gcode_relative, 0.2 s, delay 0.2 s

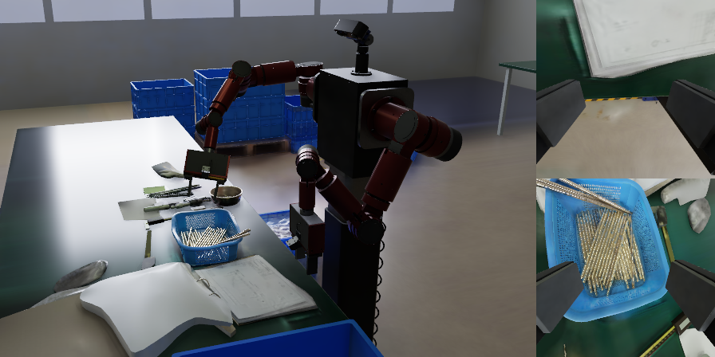R 549 -68 150, 32 51 -80, 94 -30 18, 78. L 379 426 112, -1 -1 -100, -4 -100 1, 78. Camera 943 1678 856, -32 -88 -34, -94 34 0

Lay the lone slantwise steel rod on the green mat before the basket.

T1 G91 G1 X15.6 Y15.8 Z-24.8 A-0.7 B-2.1 C1.0 S77.6
